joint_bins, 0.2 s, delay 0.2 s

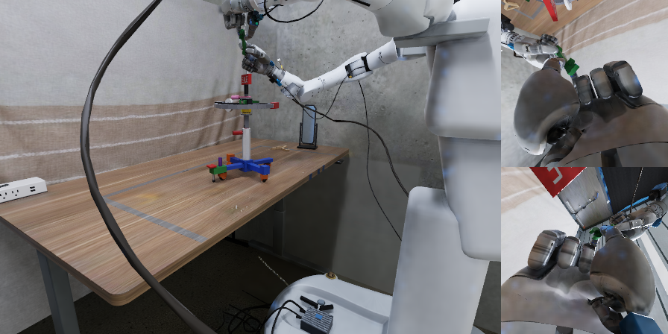R joints 21 -55 -101 -96 39 47 -28, 561 13 478, -5 100 1, -92 -4 -39, 9, tips -44 -152 230, -43 -166 229, -20 -142 134, 1 -143 131, 21 -149 123. L joints -31 78 69 -146 -24 42 1, 545 44 509, 39 -47 -79, 90 4 42, 8, tips -60 156 215, -60 172 216, -32 149 122, -11 151 120, 9 157 112. Camera -16 916 329, 50 -82 -27, -85 -52 0

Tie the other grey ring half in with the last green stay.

128 128 128 128 128 128 128 73 128 128 128 128 128 128 128 128 128 128 128 128 128 128 128 128 128 128 128 128 128 128 0 128 128 128 128 128 128 128 128 128 128 128 128 128 128 128
